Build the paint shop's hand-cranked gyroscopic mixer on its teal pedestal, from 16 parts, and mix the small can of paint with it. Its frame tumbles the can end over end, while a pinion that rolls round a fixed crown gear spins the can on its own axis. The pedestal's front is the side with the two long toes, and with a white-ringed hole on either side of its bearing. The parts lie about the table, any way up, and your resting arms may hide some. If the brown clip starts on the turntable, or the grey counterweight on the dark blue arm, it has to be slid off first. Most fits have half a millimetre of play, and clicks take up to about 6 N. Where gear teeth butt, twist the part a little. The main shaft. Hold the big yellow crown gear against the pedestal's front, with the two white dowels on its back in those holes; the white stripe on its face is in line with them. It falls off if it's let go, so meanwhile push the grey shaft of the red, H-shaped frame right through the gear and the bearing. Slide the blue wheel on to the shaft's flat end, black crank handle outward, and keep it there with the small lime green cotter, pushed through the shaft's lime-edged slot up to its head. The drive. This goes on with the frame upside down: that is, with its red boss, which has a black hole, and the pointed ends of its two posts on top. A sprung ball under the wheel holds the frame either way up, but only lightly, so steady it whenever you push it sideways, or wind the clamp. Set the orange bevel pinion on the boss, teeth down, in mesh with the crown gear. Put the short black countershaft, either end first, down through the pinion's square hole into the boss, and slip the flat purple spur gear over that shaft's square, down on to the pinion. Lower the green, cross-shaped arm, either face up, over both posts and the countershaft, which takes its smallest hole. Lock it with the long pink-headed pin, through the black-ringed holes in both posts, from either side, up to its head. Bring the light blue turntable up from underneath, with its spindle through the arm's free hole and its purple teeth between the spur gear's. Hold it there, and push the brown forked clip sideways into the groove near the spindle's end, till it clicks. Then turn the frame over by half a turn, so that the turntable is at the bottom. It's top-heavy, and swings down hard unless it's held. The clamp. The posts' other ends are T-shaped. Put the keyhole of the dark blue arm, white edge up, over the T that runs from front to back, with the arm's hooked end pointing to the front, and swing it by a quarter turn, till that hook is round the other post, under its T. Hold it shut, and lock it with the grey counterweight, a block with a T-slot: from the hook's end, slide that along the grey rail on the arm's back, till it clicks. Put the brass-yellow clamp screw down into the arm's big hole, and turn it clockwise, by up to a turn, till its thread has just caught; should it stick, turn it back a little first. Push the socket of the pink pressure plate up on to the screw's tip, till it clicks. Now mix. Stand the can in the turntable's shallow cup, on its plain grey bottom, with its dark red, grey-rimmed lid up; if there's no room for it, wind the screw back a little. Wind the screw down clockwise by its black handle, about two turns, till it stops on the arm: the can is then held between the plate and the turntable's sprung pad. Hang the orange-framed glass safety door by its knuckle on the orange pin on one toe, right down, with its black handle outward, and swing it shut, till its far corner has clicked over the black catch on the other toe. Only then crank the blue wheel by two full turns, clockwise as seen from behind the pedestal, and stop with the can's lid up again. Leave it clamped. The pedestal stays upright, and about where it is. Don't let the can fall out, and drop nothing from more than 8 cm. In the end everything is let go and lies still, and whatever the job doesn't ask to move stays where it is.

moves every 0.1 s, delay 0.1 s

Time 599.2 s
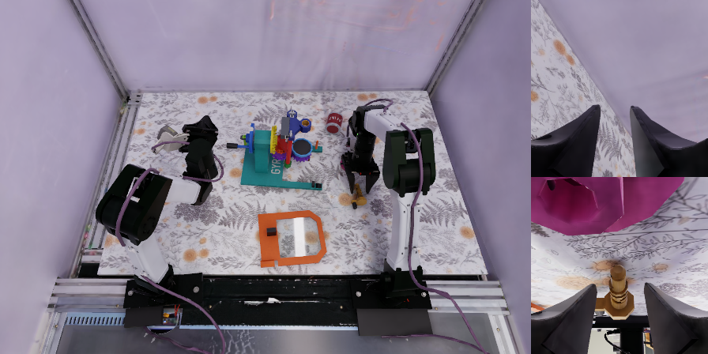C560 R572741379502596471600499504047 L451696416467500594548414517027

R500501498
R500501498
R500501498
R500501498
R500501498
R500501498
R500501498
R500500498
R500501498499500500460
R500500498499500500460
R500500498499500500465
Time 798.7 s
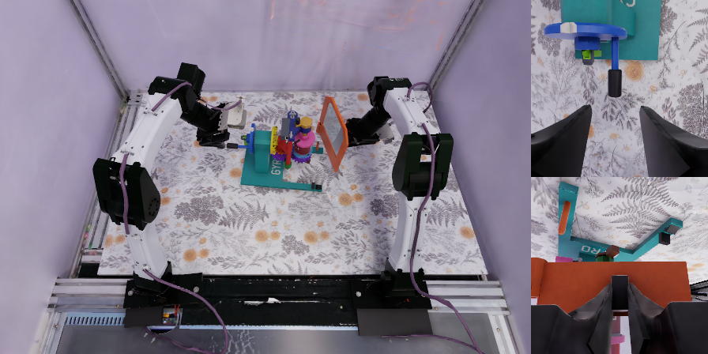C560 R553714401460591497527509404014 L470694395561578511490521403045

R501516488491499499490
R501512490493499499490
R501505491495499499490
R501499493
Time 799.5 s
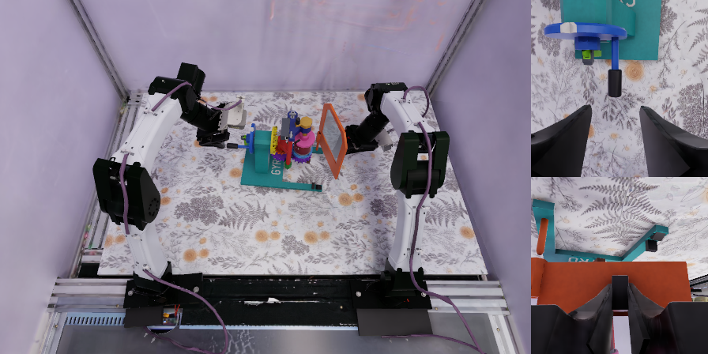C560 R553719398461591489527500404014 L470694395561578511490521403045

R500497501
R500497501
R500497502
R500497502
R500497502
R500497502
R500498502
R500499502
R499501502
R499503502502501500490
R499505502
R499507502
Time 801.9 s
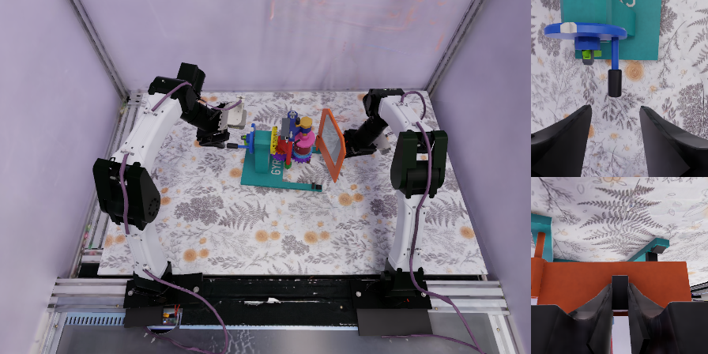C560 R553725398461591489528501404014 L470694395561578511490521403045

hold
R500498501
R500497501
R500497501
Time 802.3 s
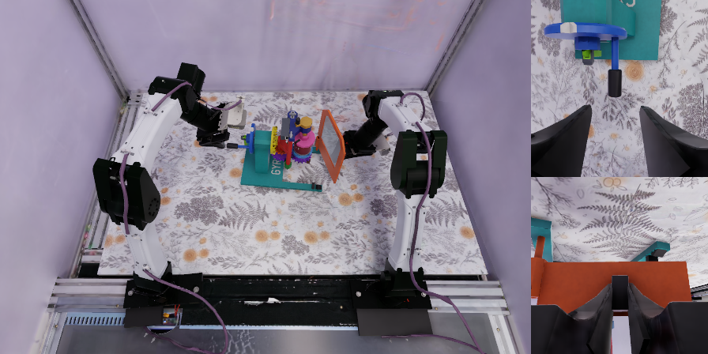C560 R553725398461591490527501404014 L470694395561578511490521403045

R500497501
R500497501
R500497501
R500497501
R500499501
R500502501
R500505501
R500509501500500500490
R500512501
R500513501
R500512501
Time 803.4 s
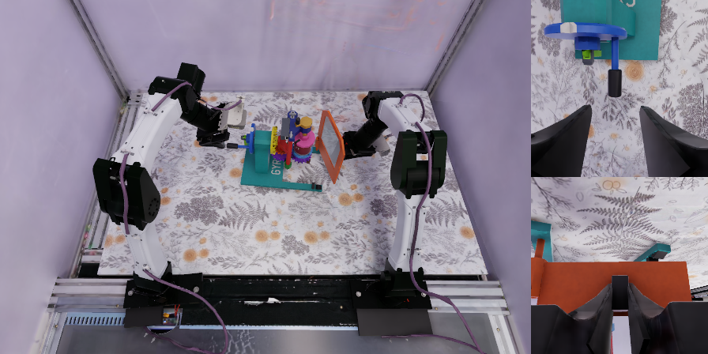C560 R553727398461591490527501404014 L470694395561578511490521403045

R500513501
R501514501
R501513501
R501513501
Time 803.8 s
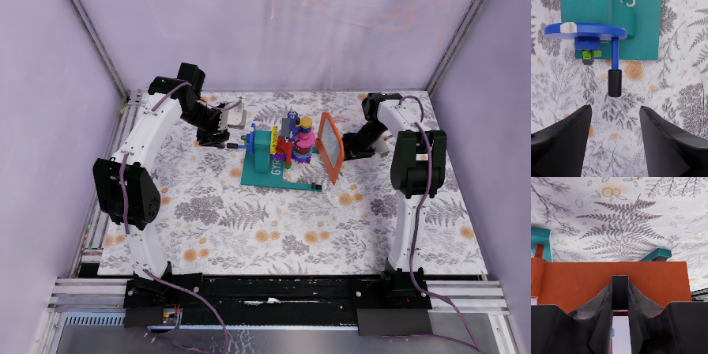C560 R553728397461591490527501404014 L470694395561578511490521403045

R501514501
R501514501
R501514501
R501512501
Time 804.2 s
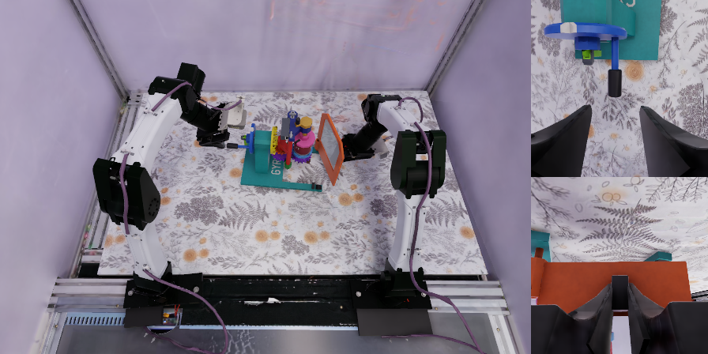C560 R553729397461591491527502404014 L470694395561578511490521403045

R501512501
R501512500
R501512500
R501511500
R501510500
R501510500
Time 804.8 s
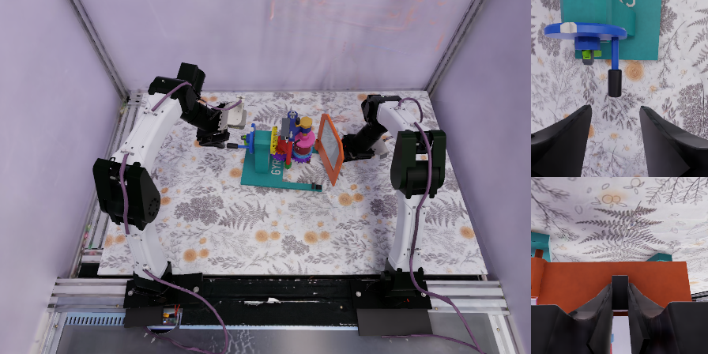C560 R553730397461591491527502404014 L470694395561578511490521403045

R501508500
R501505500
hold
hold
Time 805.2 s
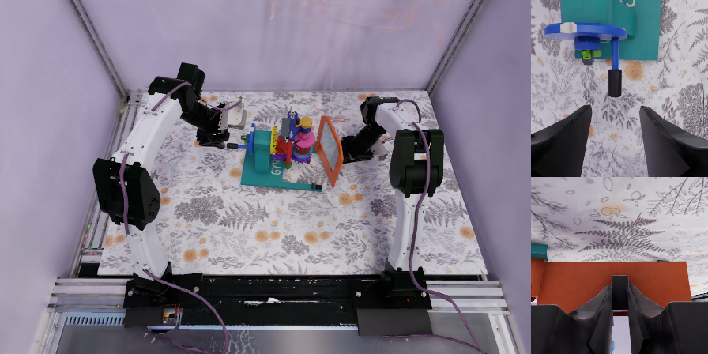C560 R553732398461591489527500404014 L470694395561578511490521403045

hold
R499499499500501500490
R498499498500503500490
R496500497500506500490
R494499496500509500490
R491499496499513499490
R489499496499515498490
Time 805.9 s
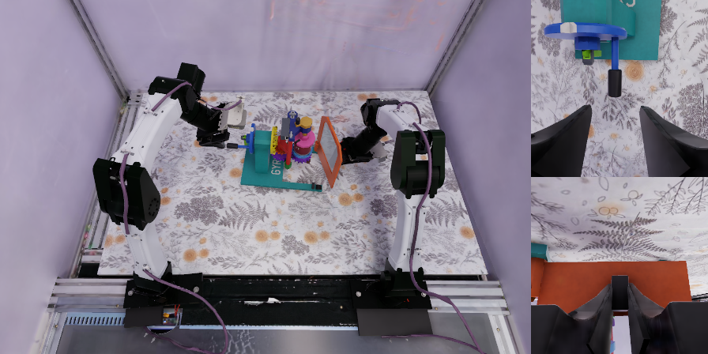C560 R552732397459591492523502403014 L470694395561578511490521403045

R488498496499516498490
R488498496499517498490
R488498497499516498490
R488499497499516498490
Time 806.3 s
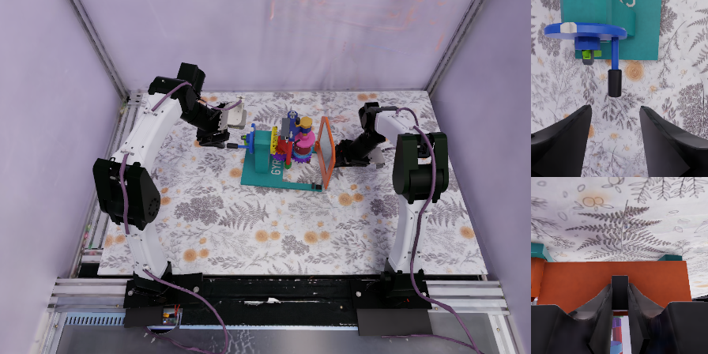C560 R549732396458591497510502401014 L470694395561578511490521403045

R489498498499515498490
R489499498499515498490
R490499498499514498490
R490499497499513498490
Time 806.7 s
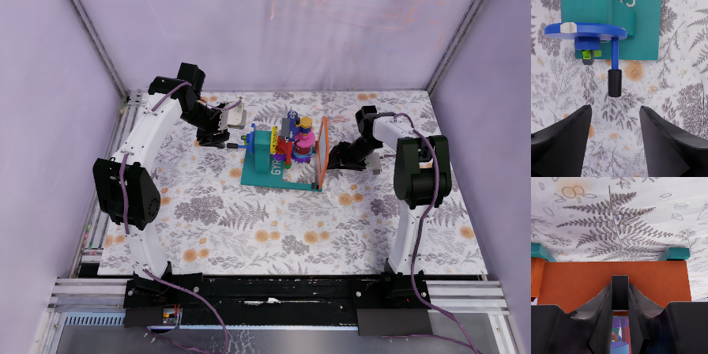C560 R546732395458591502496501400014 L470694395561578511490521403045

R491499498499512498490
R492499498499511497490
R493499498500510497490
R492499498499510498490
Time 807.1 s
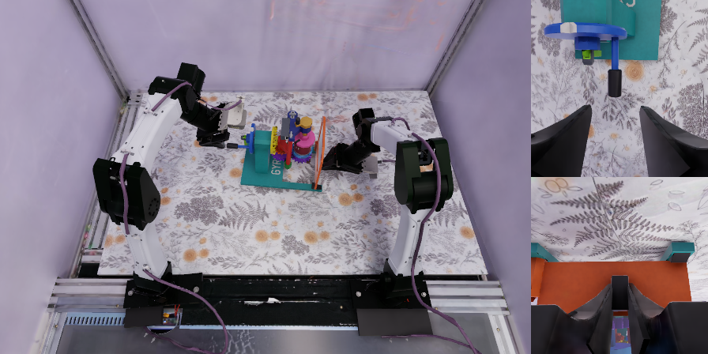C560 R545732395459591506490502401014 L470694395561578511490521403045

R493499499498509499490
R493499499498508499490
R493499498497507499490
R493499498497507499490
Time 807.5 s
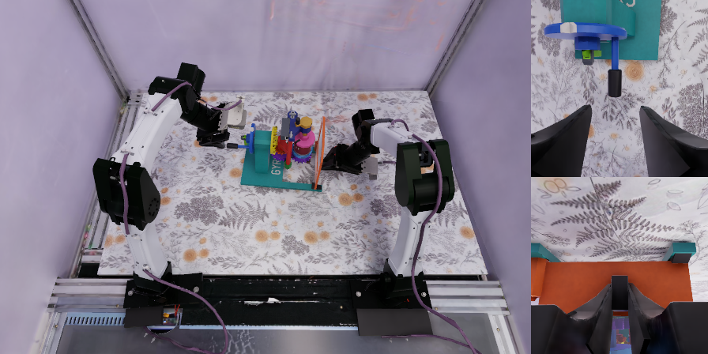C560 R545732395460591508488503401014 L470694395561578511490521403045

R493499498498507499490
R493499498498507499490
R493499498498507499490
R493499498497506499490
R493499499497506500490
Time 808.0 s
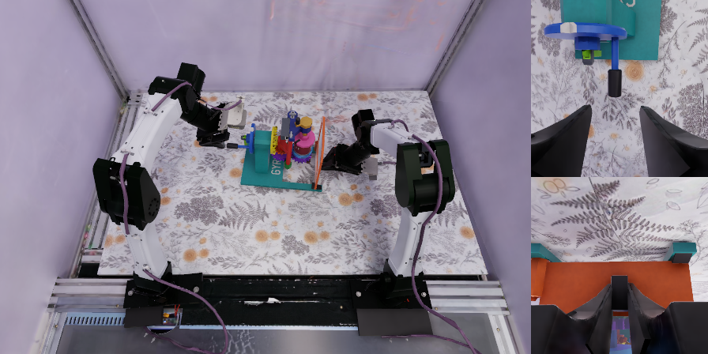C560 R545732395461592508486503401015 L470694395561578511490521403045

R493499498497505500490
R493499498497505500490
R493499499497505500490
R493499498497505500490
R501498502499503500514 L503508501
R508498506501501500514 L506515503
R508498505501501500513 L509526505
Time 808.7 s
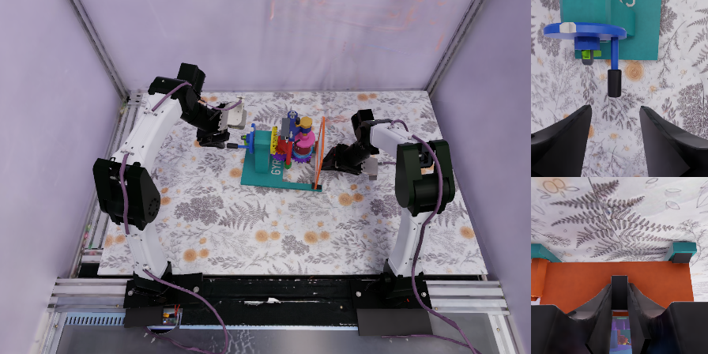C560 R545732395461592508485502401026 L470696395561579510490520403045

R508498505 L511530510502501500500
R505498504 L512529511
R505498504 L513525512503501499500
R505498504 L510521512
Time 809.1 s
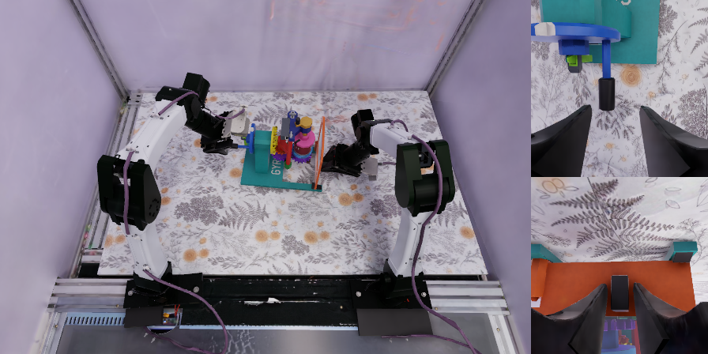C560 R545732395461592508485503401027 L472703395562578510489521403045

R505498504 L508519510
R507495502 L507515508
R508492501 L506514506
R514483498 L505512504
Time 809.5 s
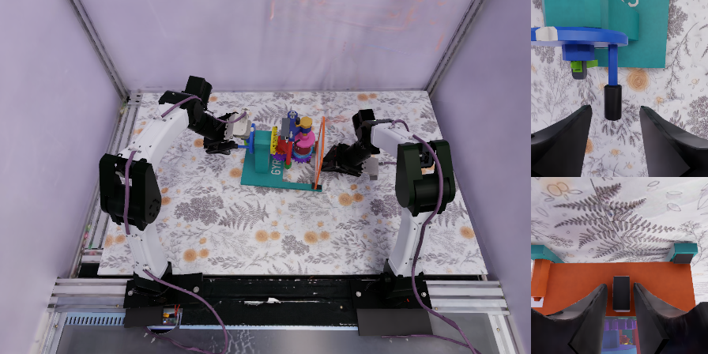C560 R546732395461592509485503401027 L473705397562577512489524403045

R519474495 L505513503
R525464492 L504513502
R529456488 L504513502497500501500
R523457487 L503513502497500501500
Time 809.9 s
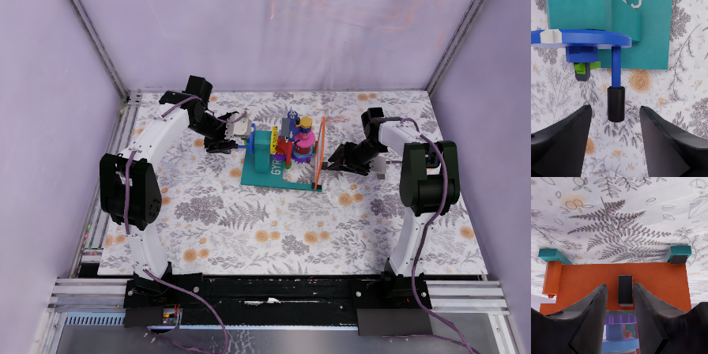C560 R554728395461592509483503401027 L473705398562577512489524403045

R520460485 L502510501
R515467483 L501504501
R514471483
R512473484 L499498501
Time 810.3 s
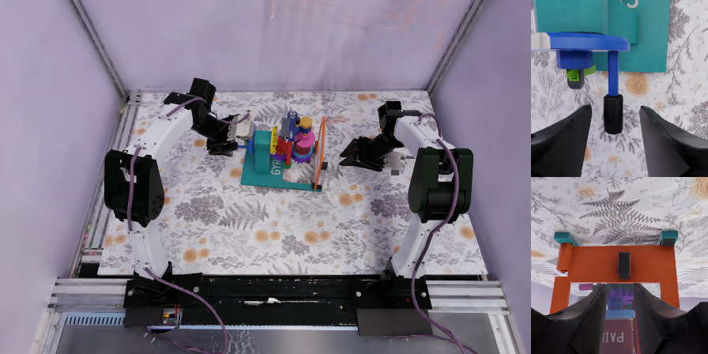C560 R560720392461592510484504401027 L474708398562578510489521403045

R510474487 L499498500
R507477489 L499498500
R505479491 L499498500501500501460
R505480491 L499498500501500501460
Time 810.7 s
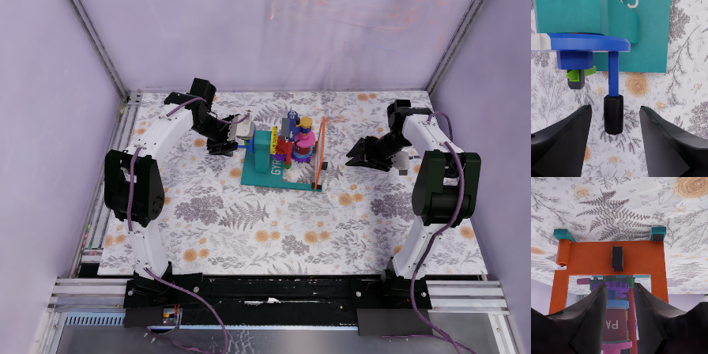C560 R563717390461592509485503401027 L474708398562578510489521403033

R505480492 L499498500501500500468
R505479492 L500498500501500500485
R505479492 L499498500501500500485
R503481493 L499498500501500500485
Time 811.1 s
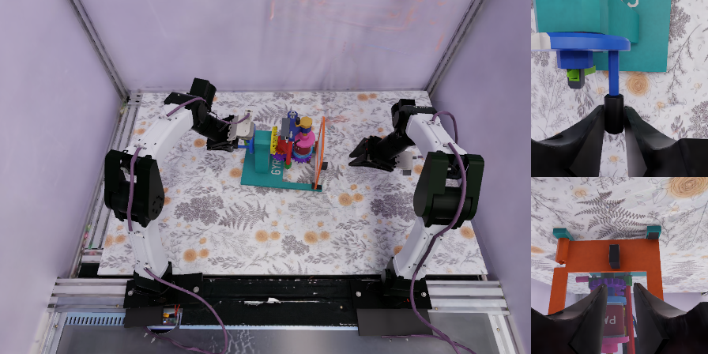C560 R565715389461592509485503401027 L474708398562578510489521403016

R501484494 L499498500
R500485496 L500498500
R499486496 L500498500
R499486497 L500498500
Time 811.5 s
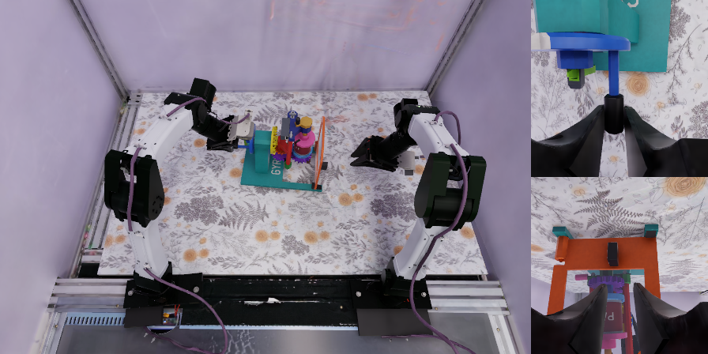C560 R565714388461592508485503401027 L474709398562578510489521403016

R500487497 L500498500
R500488497 L500498500
R500491498 L500498500
R500497499
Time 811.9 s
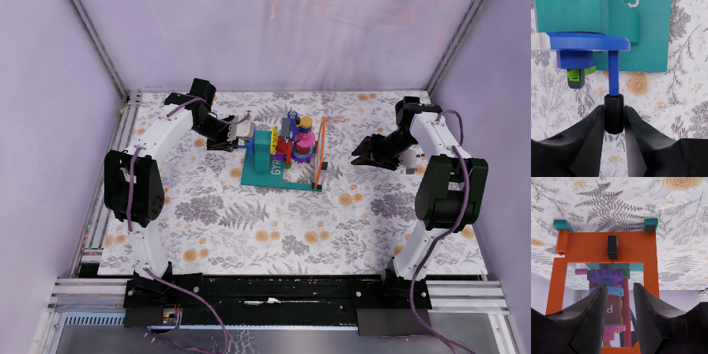C560 R565710387461591510485505401027 L474708398562578510489521403016

hold
R500503500
R500503500
R500503501
R500503501
R500502500
R500502500
R500502500
R500502500
R500502500
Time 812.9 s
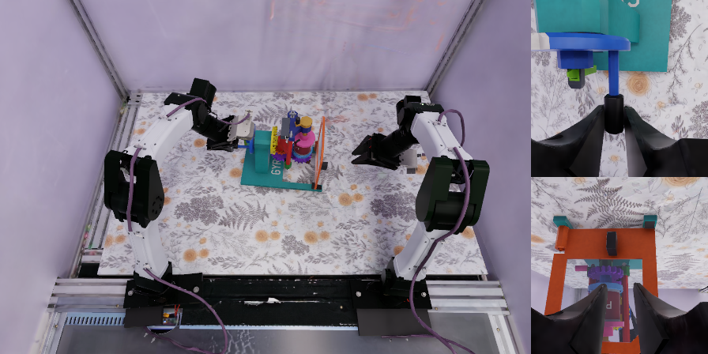C560 R565710387460591510485504401027 L474708398561578511489522403016

R500502500
R500502500
R500502500
R500502500
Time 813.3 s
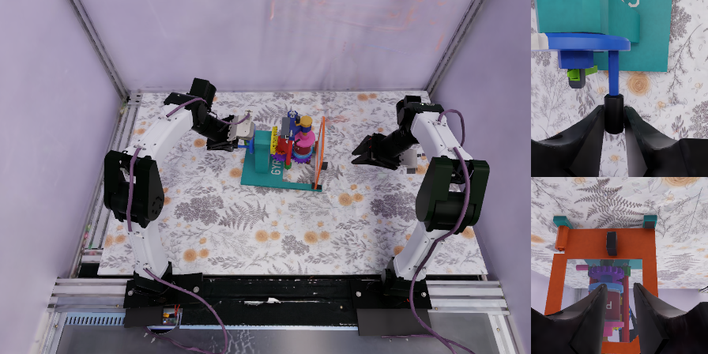C560 R565710387460591510485504401027 L474708398561578511489522403017

R500502500
R500502500 L500501500
R500502500 L500503500
R500502500 L500507501
R500502500 L500510501
R500502500 L500515504501500500490
R500502500 L500519507
L500523512
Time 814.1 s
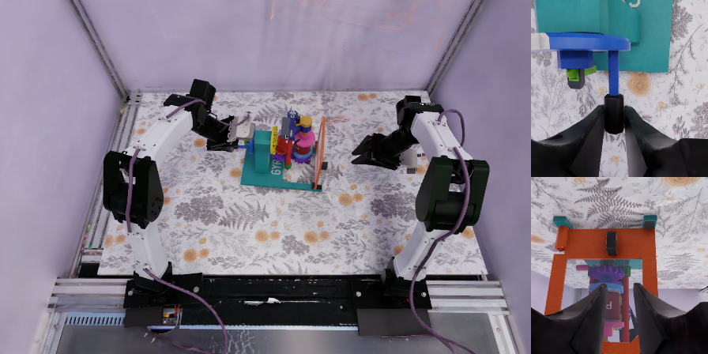C560 R565710387460591510485504401027 L474709398562578512489524403016

L500526517
L500527523
L502529529
L503527534
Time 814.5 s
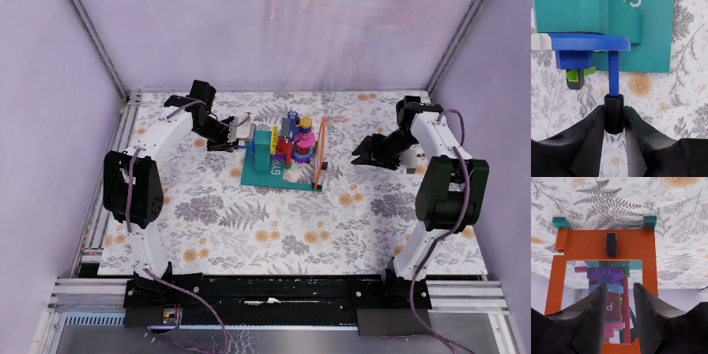C560 R565710387460591509485504401027 L474711398561578510489521403016

L503520539
L504509542504499499490
L504501542506500498490
L503497538508500498490
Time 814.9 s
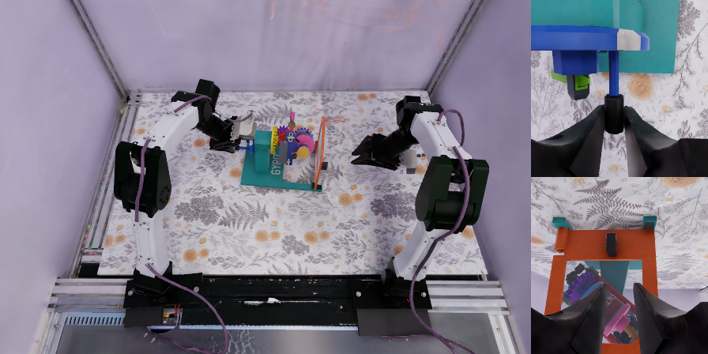C560 R565710387460591509485504401027 L474715402560580505489514402016

L504491540510500497490
L504486542511500497490
L504482543512500496490
L504479544514500496490
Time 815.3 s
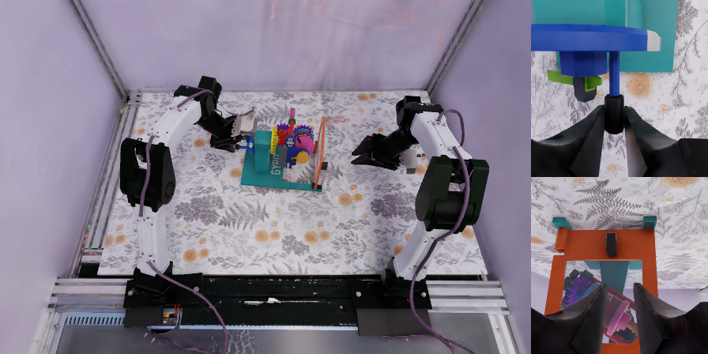C560 R565710387460591509485504401027 L474716402558581500489508401016

L505478544516500495490
L505476545518500495490
L505476545519500494490
L505476545519500494490
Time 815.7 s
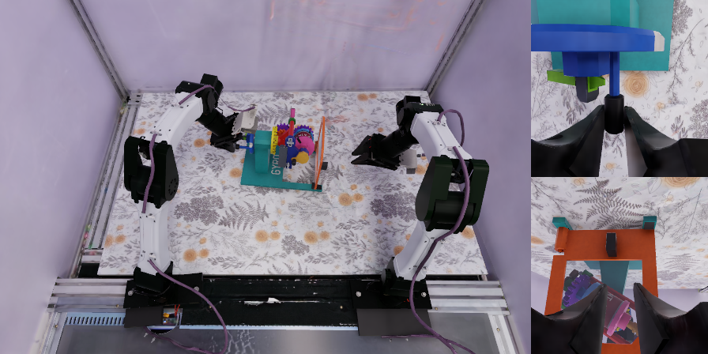C560 R565710387460591509485504401027 L474716402557582497489505401016

L505477545520500494490
L505477545520500494490
L505477545520500494490
L505477545520500494490
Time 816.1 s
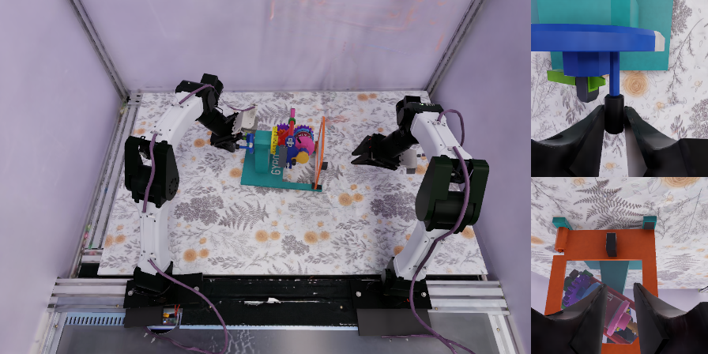C560 R565710387460591509485504401027 L474716402557582497488504401016

L505477544520500494490
L505477544520499494490
L505477544521499493490
L506477544521499493490
